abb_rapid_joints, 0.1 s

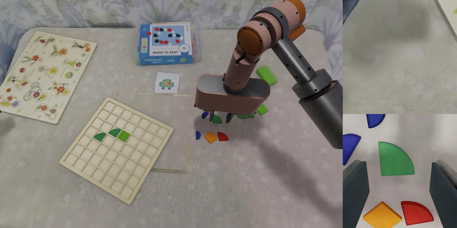R joints 150 -81 -136 -71 46 110 47, 484 -184 31, 1 1 -100, -11 -99 -1, 38. L joints -116 -100 89 -107 14 133 -36, 445 419 91, -1 1 -100, 67 -74 -1, 78. Camera 234 -78 582, 42 4 -91, 3 -100 -3
T_ROB_R: MoveAbsJ [149.9,-80.9,-135.6,-70.5,46.1,109.9,47.4], vmax, fine, tool0;
T_ROB_R: g_MoveTo 38.4;
T_ROB_L: MoveAbsJ [-115.9,-100.2,89.1,-107.4,13.7,133.4,-36.4], vmax, fine, tool0;
T_ROB_L: g_MoveTo 78.0;

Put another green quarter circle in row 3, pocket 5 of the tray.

T_ROB_R: MoveAbsJ [149.5,-81.1,-136.1,-69.7,45.9,108.7,45.7], vmax, fine, tool0;
